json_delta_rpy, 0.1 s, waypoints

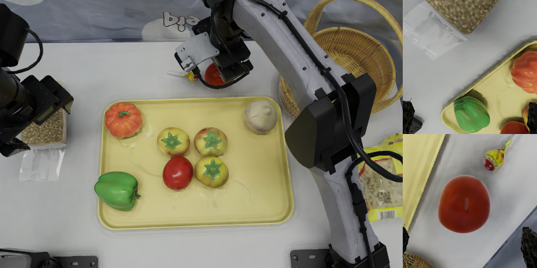R 432 -63 108, 8 4 -100, 88 47 9, 93. L 263 268 172, 0 -1 -100, 72 -69 0, 94. Camera 55 -7 721, 32 -2 -95, -3 -100 1

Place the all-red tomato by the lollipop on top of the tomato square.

{"right": {"position": {"x": 10.9, "y": -5.9, "z": 0.5}, "rotation": {"roll": 0.4, "pitch": -1.0, "yaw": -2.7}, "grip": 1.00}, "left": {"position": {"x": 0.1, "y": -0.3, "z": 0.4}, "rotation": {"roll": 0.5, "pitch": -0.1, "yaw": -0.2}}}
